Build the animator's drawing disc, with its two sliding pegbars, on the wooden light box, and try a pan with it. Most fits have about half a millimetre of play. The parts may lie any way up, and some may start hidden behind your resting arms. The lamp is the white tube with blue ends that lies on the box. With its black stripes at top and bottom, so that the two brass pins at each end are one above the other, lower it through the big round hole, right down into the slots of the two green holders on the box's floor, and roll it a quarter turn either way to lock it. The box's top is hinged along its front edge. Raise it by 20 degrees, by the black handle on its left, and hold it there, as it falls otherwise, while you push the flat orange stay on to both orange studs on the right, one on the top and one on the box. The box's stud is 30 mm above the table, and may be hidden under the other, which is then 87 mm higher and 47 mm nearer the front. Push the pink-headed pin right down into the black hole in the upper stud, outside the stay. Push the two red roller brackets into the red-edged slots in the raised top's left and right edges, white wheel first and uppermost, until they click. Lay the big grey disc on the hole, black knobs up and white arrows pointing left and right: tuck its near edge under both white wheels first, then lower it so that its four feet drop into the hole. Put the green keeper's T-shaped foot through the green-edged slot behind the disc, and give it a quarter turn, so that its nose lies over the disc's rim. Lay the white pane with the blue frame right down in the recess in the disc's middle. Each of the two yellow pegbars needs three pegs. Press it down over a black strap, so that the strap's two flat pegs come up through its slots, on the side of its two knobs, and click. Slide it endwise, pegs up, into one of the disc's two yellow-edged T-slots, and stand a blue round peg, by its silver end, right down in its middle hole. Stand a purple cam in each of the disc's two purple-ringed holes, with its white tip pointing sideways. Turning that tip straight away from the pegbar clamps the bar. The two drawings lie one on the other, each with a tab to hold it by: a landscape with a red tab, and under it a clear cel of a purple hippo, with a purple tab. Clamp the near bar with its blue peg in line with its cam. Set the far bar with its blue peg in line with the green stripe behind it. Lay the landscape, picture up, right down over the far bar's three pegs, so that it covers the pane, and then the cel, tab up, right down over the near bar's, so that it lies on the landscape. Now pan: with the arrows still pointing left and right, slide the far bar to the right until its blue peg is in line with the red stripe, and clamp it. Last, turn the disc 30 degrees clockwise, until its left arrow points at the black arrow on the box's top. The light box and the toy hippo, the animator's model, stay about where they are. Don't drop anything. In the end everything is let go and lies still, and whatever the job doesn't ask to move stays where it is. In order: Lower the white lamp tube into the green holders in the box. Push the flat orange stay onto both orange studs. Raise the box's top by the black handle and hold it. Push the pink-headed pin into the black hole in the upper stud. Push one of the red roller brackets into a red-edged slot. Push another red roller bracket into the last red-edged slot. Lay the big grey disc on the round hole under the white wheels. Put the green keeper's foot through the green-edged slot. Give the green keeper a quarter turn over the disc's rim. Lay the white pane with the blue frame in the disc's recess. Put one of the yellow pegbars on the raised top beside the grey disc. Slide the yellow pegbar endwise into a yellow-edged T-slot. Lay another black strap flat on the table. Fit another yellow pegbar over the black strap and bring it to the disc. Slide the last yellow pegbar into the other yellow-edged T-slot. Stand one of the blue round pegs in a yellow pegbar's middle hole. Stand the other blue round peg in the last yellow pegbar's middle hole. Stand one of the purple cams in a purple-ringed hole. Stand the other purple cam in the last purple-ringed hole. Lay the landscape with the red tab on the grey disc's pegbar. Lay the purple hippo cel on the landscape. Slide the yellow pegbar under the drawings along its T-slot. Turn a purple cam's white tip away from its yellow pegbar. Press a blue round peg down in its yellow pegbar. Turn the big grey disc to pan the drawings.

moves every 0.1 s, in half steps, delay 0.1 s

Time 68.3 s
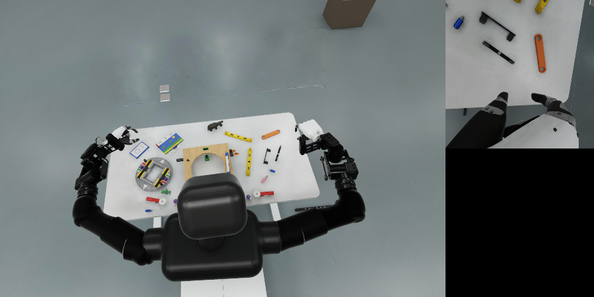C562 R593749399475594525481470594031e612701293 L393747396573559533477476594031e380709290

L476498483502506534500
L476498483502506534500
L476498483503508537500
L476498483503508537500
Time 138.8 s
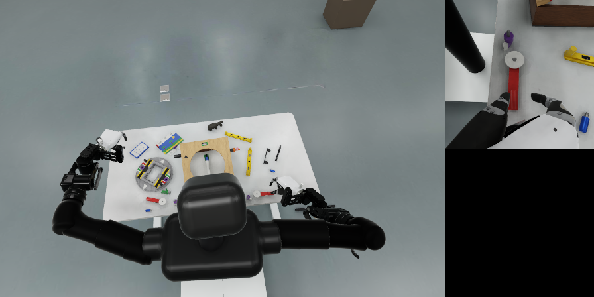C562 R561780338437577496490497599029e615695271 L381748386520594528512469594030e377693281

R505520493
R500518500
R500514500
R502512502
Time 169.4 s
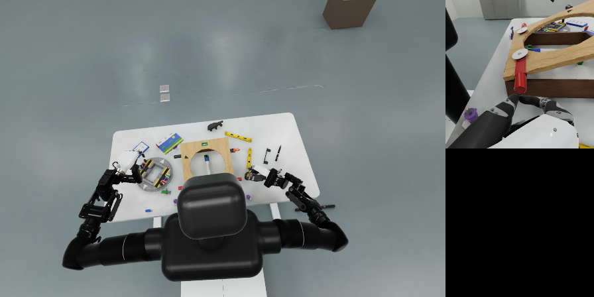C562 R528773351410535476479510597000e606736274 L403758368536587534501463593032e376723258

R503506504489498509500 L466480530499500510500
R494504503 L468478530501502508500
R484504500496500501500 L455480537496504512500
R482504498 L448474542498502512500
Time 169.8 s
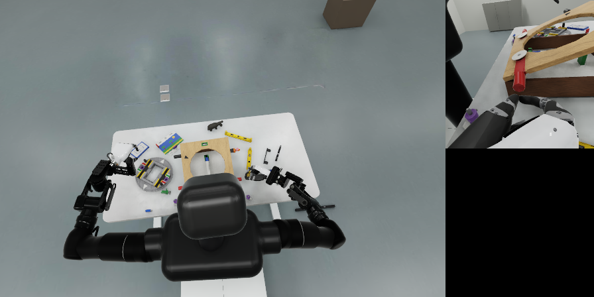C562 R528774351408529473477515596000e605737276 L394755375529590532506465594032e375721265

R488500498 L468476530501500508500
R492502499 L475484523499500506500
R494502499 L477488521497502506500
R496502499 L477486521499502506500
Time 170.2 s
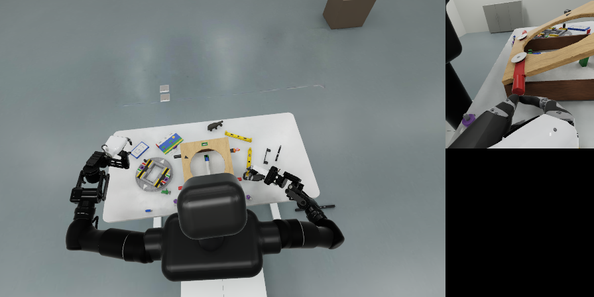C562 R526774351408528473477516596000e604738276 L387751381523592530509467594032e376719272

R496502499 L484488518
R496504499498500500500 L486492514500500502500
R496504499 L489494511498500504500
L491496509
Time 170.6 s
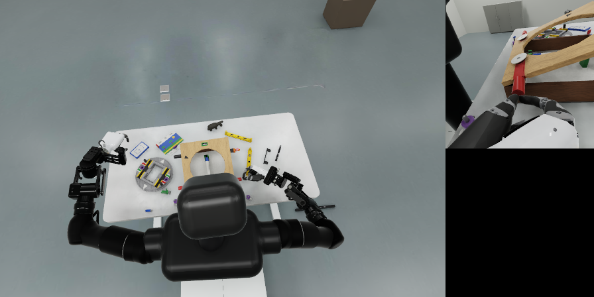C562 R525774351408528473476516596000e604738276 L383749384521593530511468594032e376719276

L491496507
L491498507500502502500
L491496507
R500500500 L493494507
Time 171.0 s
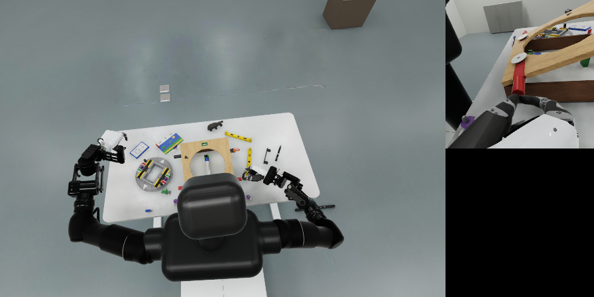C562 R525774351408528472476517596000e604738277 L382749386519594529512469594032e377718278

L496498503
hold
hold
hold
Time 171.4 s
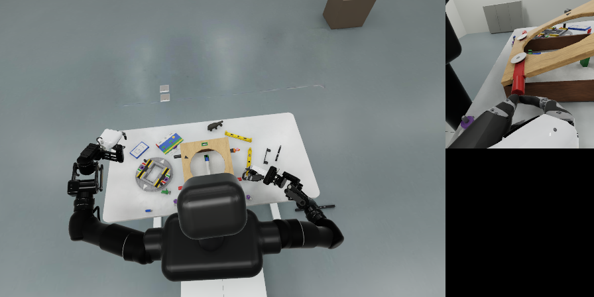C562 R525774351408528473477517596000e604738277 L381748386519594529512468594032e377718279

R494500499
R490500499500498502500
R492498499
R496500499
R496500498
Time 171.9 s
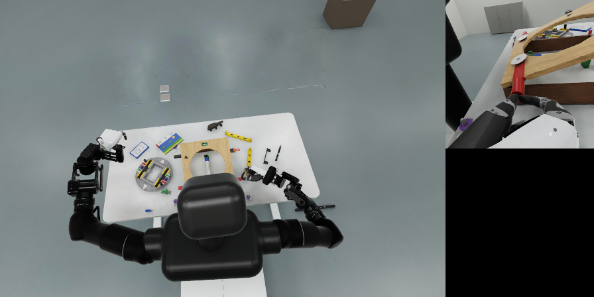C562 R524774351408527472476517596000e604739277 L381748386519594529512468594032e377718279

R494500497
R494500497
R496500498
R496500498
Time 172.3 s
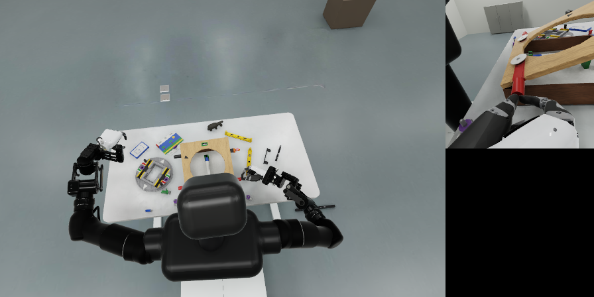C562 R523774351408527472476517596000e603739277 L381748386519594529512469594032e377718279

R496500498
R496500498
R500500500
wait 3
R516500502 L520512482496504501488
R534500504 L541524463490508501488
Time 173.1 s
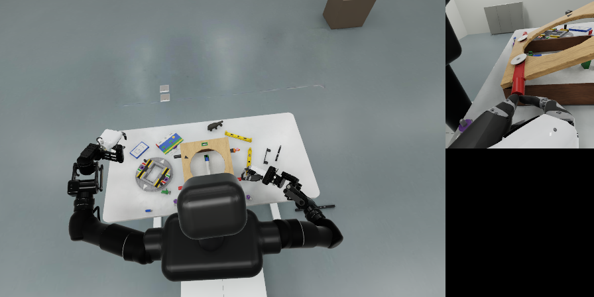C562 R524774351408527472475517596000e604739277 L382749386519594528513469594029e377718278

R531502506 L530516470492506501500
R534498515503502490530 L526516469494506501500
R543490524508502485530 L537520460492508501500
R550486531512502483518 L546528454488510502500
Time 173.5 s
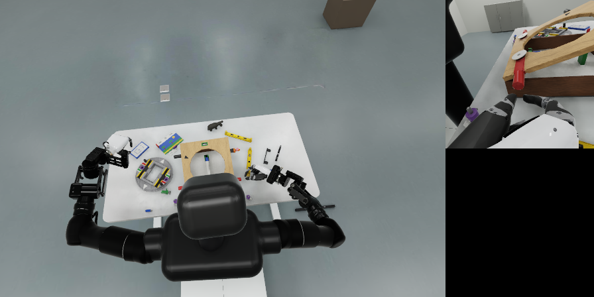C562 R530773353409530473476516596016e605736277 L389753379521595522518474595020e376717274

R550484533512502481505 L546528454488510502500
R552480535513504477500 L546528454490510501500
R552480537515504478500 L545528451490510501500
R550480535515502478500 L547528452488510500500
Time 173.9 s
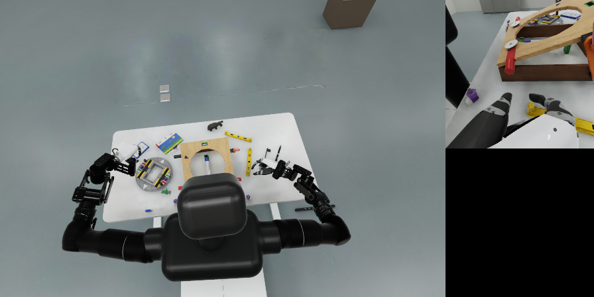C562 R540770359413544478480510597024e608730279 L399759370521597513525482595020e375717270

R552478537515502478500 L547528452488510500500
R551478539515502478500 L546526454490510501500
R552478537513504477500 L546528454488508502500
R552476537513504479500 L546528454488510502500
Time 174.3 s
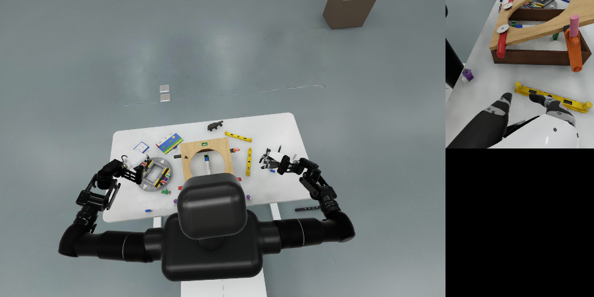C562 R549766366421559484482503598024e610725281 L409765360522598503532490594020e374716266

R552478537515502478500 L551528452490512501500
R551476539515502478500 L549528452488510500500
R553474541517504478500 L549530452488510500500
R550474537515504480500 L546526458490510499500
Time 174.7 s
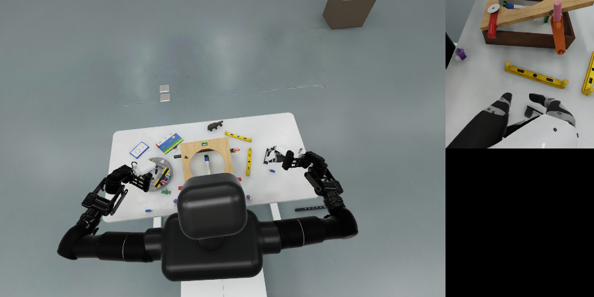C562 R559762374431572492484496599024e612721283 L419771350521598494539498592020e374716265

R552474537515502478500 L528522473494506499500
R555472541517502476500 L509518493
R547474538514504482500 L502516500
R548476536514504482500 L500514500
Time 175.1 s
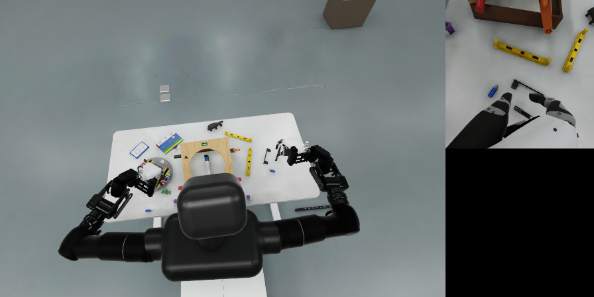C562 R569758381443582501484488598024e612717285 L423775346521597490542501591020e375718264

R553474539515502476500 L500512500
R548474536515502480500 L500510500
R545470538516502482500 L500508498
R548476536515504480500 L500508498
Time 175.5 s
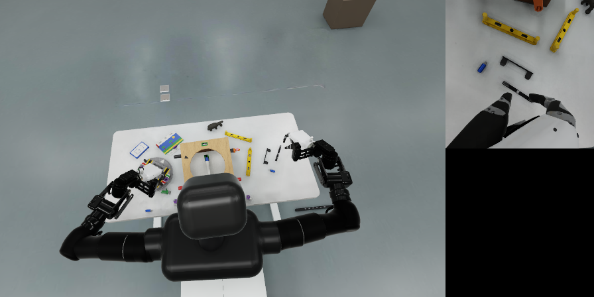C562 R579754388455589510483481597024e612715288 L423778346521597490542501591020e375719264

R544474534514504482500 L500506500
R527482522509502489500
R522486517507500491500 L500502500
R524488517507500491500
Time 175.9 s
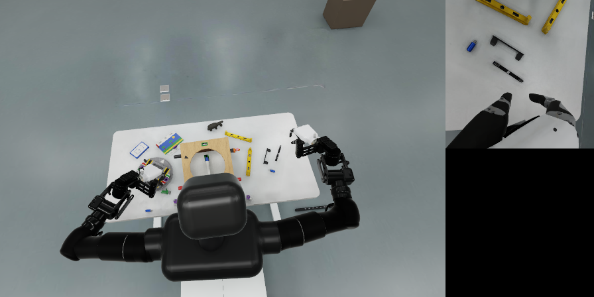C562 R586751393466592517482475595024e612713290 L423779346521597490542501591020e375720264

R524486519507502491500
R518488514505502493500
R513490512505502495500
R511492509505500495500
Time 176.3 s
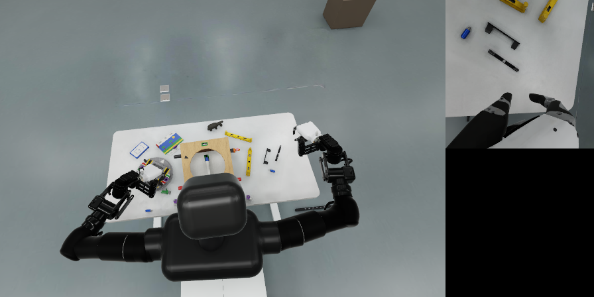C562 R590749396471593521481473594024e612713291 L423779346521597490542501591020e375720264

R511494509
R511494509504500497500 L500502500
R509494509504502497500
R509496507502502496500
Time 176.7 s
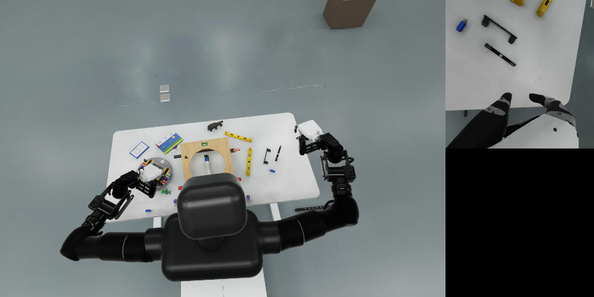C562 R592748398474594524480471594024e611713292 L423779346521597490542501591020e375720264

R507496505
R504496502
hold
hold
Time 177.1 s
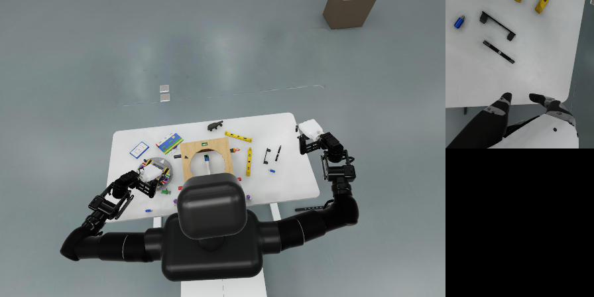C562 R593748398475594524481471594024e611712292 L423779346521597490542501591020e375720264

hold
L502506500
L502510500
L502512498
L500514498
L500514500
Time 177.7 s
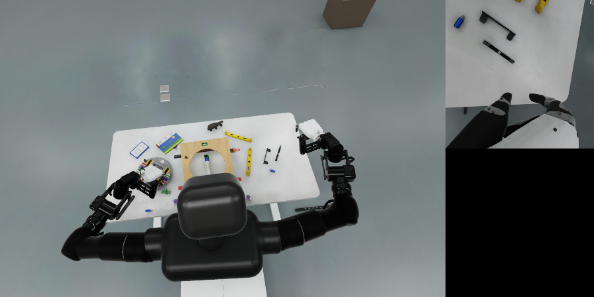C562 R593748398476594524480471594024e611712292 L424781346521597490542501591020e375721264

L500514500
L500508500
hold
hold
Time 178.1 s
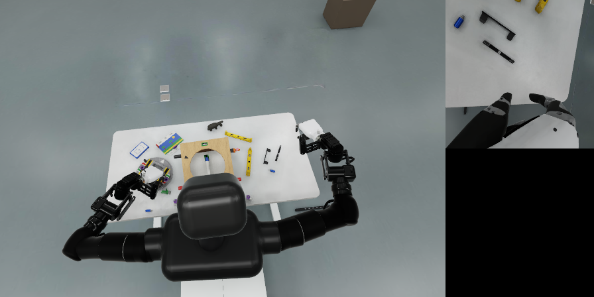C562 R593748399476594525480470594024e611712292 L424783346521597490542501591020e376722264

hold
L500500500500498500482
L500500500500498500482
L502498500500500500492
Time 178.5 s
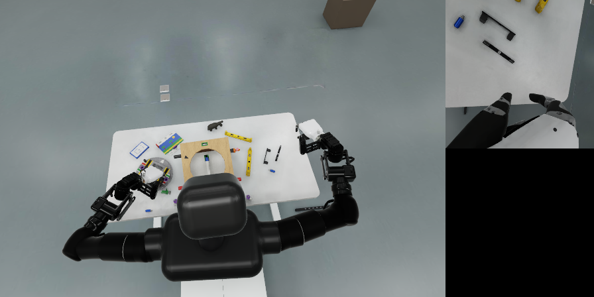C562 R593748399476594525480470594024e611712292 L424783346521597490541501591012e375722264

L502498500500500500492
L502500500500500500492
L502484500
L500468500
L496460503
L496462503
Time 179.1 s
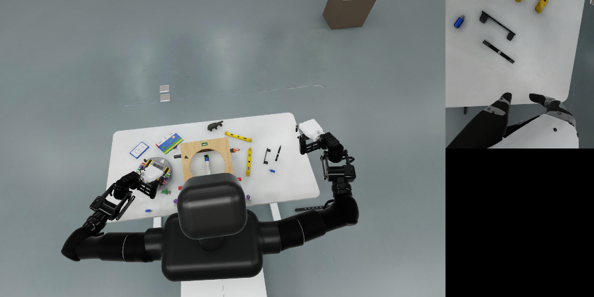C562 R593748399476594525480470594024e611712292 L424780345521597489541501591012e375721264

L496476503
L496490503
L498498502
hold
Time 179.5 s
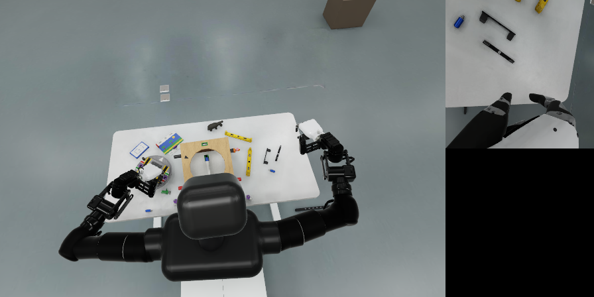C562 R593748399476594525480470594024e611712292 L424776346521597490541501591012e375720264

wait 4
Le506528497
Le517556494
L506502499e525570493
Le529572496
hold
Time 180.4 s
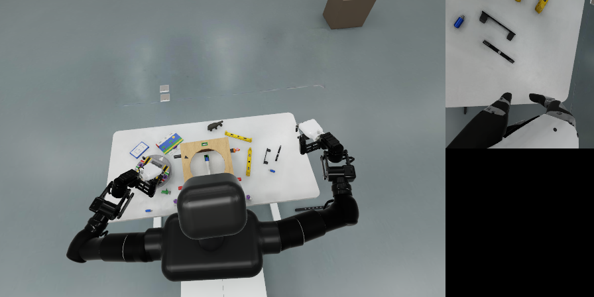C562 R593748399476594525480470594024e611712292 L424775346520597490542501591012e377727263

L494502497
L490502499
L492502499
hold
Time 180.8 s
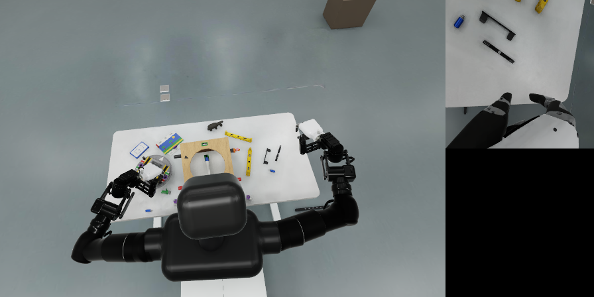C562 R593748399476594525480470594024e611712292 L424776346521597490542501591012e379731263

hold
hold
hold
hold
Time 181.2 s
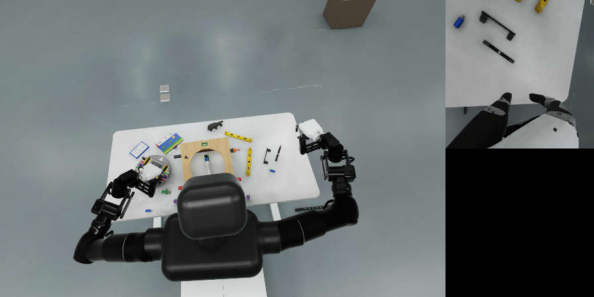C562 R593748399476594525480470594025e611712292 L424776346521597490541501591012e379732263

hold
hold
L502468500
L504436501500502500492
L509404505506506503492e479448523
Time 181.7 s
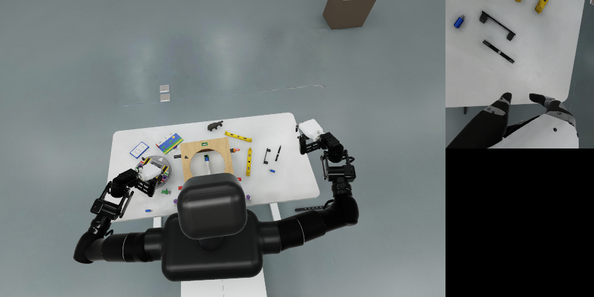C562 R593748399476594525480470594025e611712292 L424772345521597488541502591012e379731264

L514392502505510505492e476434527
L512388502507512507492
L518386504507512505492
L526386503509514507492e485392524
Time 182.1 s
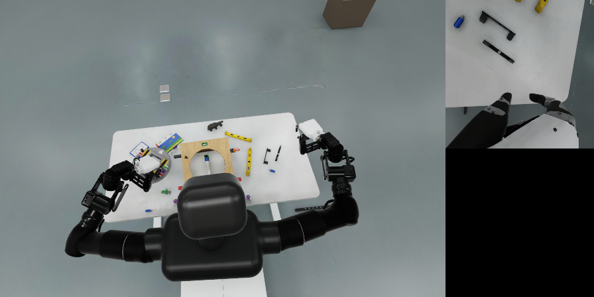C562 R593748399476594525480470594025e611712292 L428751345520597489548500588012e376719269

L520388505511514509492
L523388507513516510492
L534388504511520507492
L544386502515524508492
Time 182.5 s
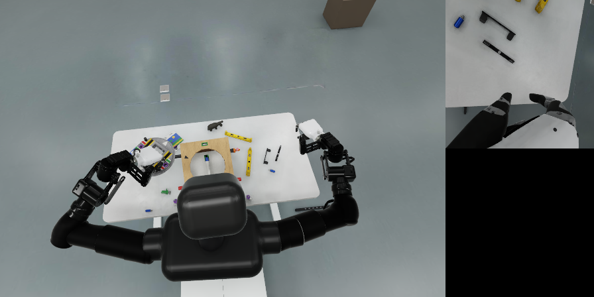C562 R593748399476594525480470594025e611712292 L435731344515598490558499581012e375700275

L552382501517526508492e523410523
L563396498519532510492e528424532
L573408499519538510492e531440542
L575444498519538510492
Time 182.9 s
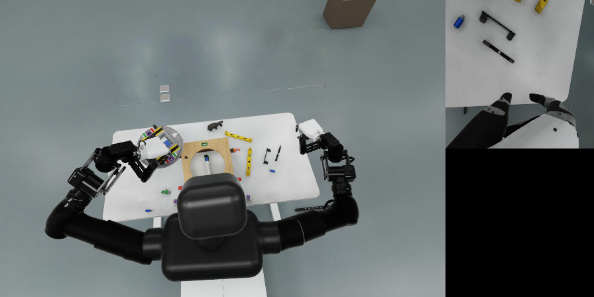C562 R593748399476594525480470594025e611712292 L445713343507600496573497568011e379686280

L571480495515534510492
L566516492511532509492
L561536494511532507492
L543536493507522505492e511486509
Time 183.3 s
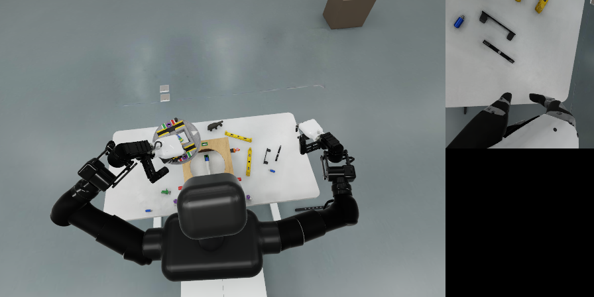C562 R593748399476594525480470594025e611712292 L459710342501600506588496548011e383681288

L533544494505518505492e507488505
L533552498507518507492
L537562495505518507492
L523540495504510502492
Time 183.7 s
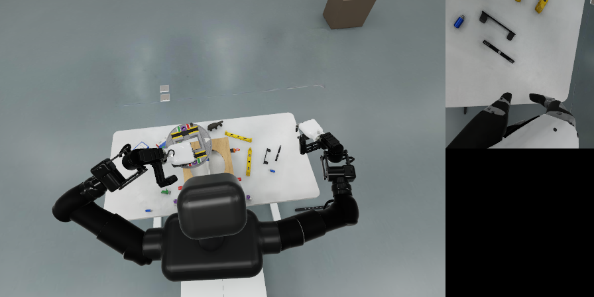C562 R593748399476594525480470594025e611712292 L467720341499599511594497535011e385681291

L519542494502510502492
L522556499504512502492
L525572493503514504492
L515544494502508502492
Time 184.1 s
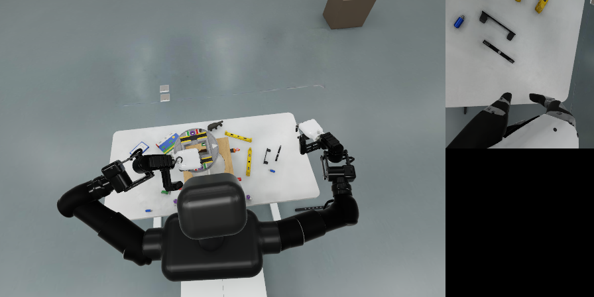C562 R593748399476594525480470594025e611712292 L471730341497599515596499527011e386683295

L513544494500506502492
L516558500504508502492
L519574494502510502492
L513546494
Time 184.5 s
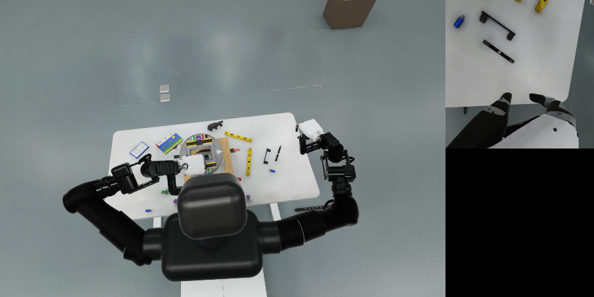C562 R593748399476594525480470594025e611712292 L474741340496598517598500521011e387687298

L509544493498504502492
L510548499502504502492
L511552495500506502492
L509542495
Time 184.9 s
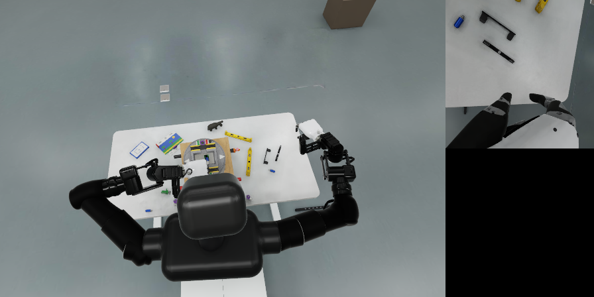C562 R593748399476594525480470594025e611712292 L476751340496598518598501518011e388691301

L506532497
L504524501
L502520502
L499518504e498518502
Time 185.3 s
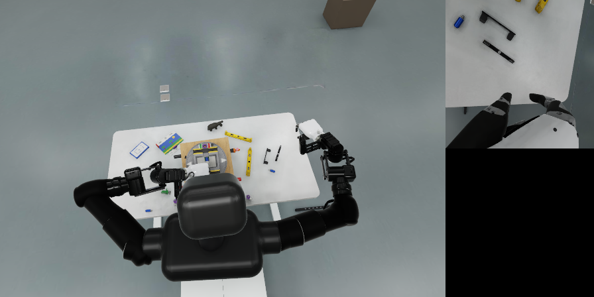C562 R593748399476594525480470594025e611712292 L477757340496598518599501517011e389694303

L499516504e498518502
L500516502
L499514504
L499514504
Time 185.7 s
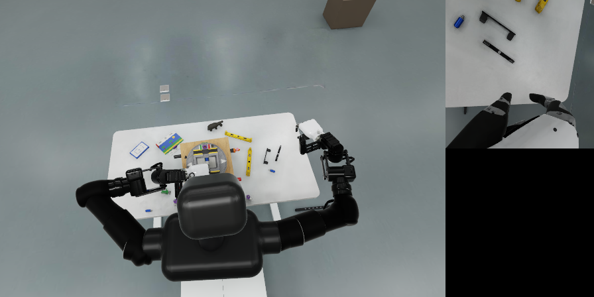C562 R593748399476594525480470594025e611712292 L477760340496598518599501517011e389696304

L499508504
hold
hold
hold
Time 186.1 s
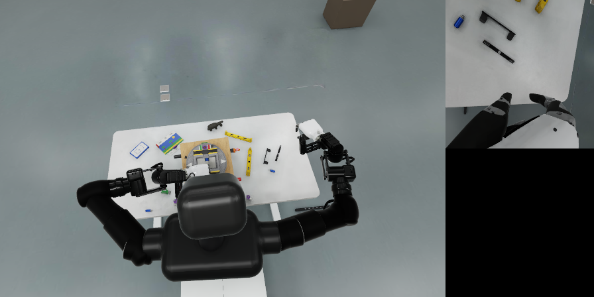C562 R593748399476594525480470594025e611712292 L477762341496598517599501517011e389697304

hold
L502500502502502498492
L500502502504500499492
L498508502
L498514502
L500510502
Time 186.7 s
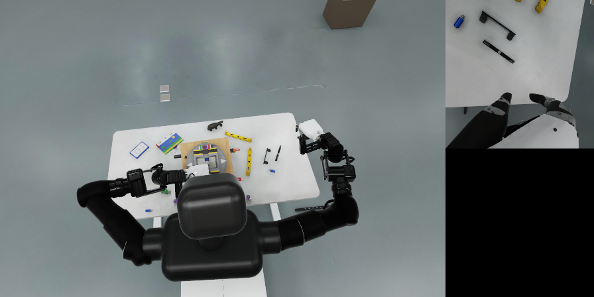C562 R593748399476594525480470594025e611712292 L477763341496598519599501517011e389698304

L502510502
L501512504
L502510502
L502510502
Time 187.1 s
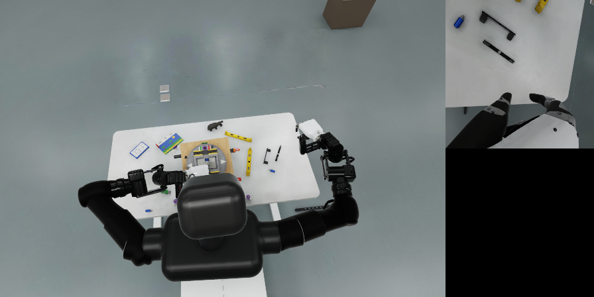C562 R593748399476594525480470594025e611712292 L477765341496598519599501517011e389699304

L501512504
L502510502
L502504498
L503504492
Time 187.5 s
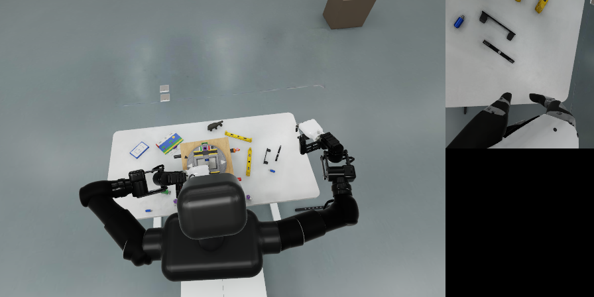C562 R593748399476594525480470594025e611712292 L477766342496598519599501517011e390700305

L502506488
L502506488
L501502494494502499492
L498500498486502498492
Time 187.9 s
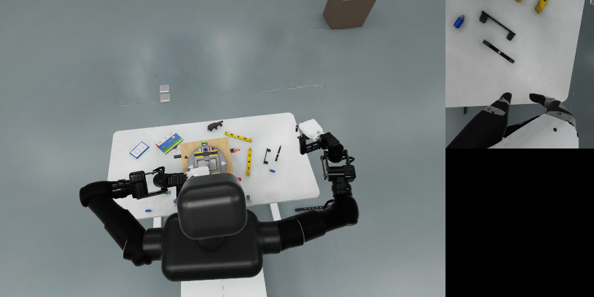C562 R593748399476594525480470594025e611712292 L477767340497598518599500517011e390700305

L499502504490500499492
L501504504
hold
L500500500
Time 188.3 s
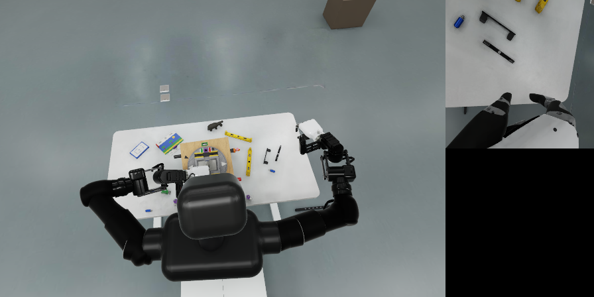C562 R593748399476594525480470594025e611712292 L477767340497599513599500516011e390700305

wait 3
L500500500500500500519
L500500500500500500519
L500500500500500500511
hold
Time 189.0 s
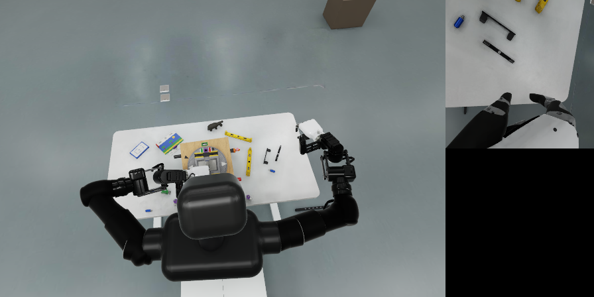C562 R593748399476594525480470594025e611712292 L477767340497599513599501516020e390700305

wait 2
L501482494
L500466488
L492458487497494496500
L481460488493486491500
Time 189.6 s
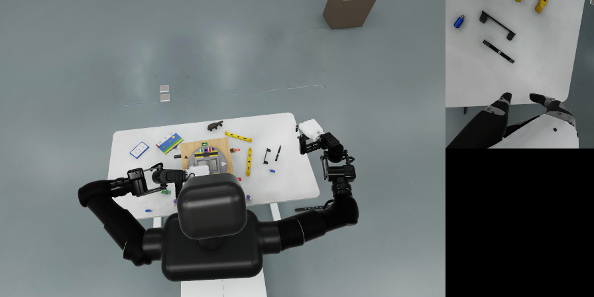C562 R593748399476594525480470594025e611712292 L477763339498599512599500517021e389698303

L469476494489478489500
L460490499486474486500
L458500501484470484500
L458502501484470484500
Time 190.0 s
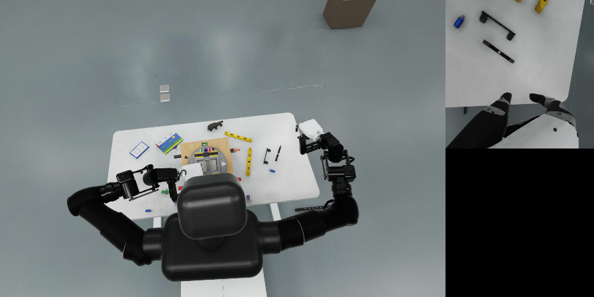C562 R593748399476594525480470594025e611712292 L471758337506600503594493533021e383697296

L458504499484470484500
L458506501484470484500
L456508498484470484500
L456510500484470484500
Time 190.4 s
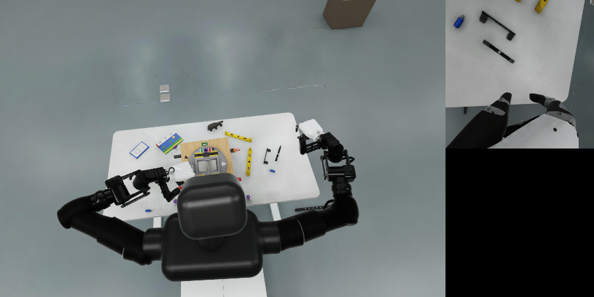C562 R593748399476594525480470594025e611712292 L464759337519598493584488553021e378697286

L456512498484470486500
L454514500484470486500
L454514500484470484500
L454516498482470484500
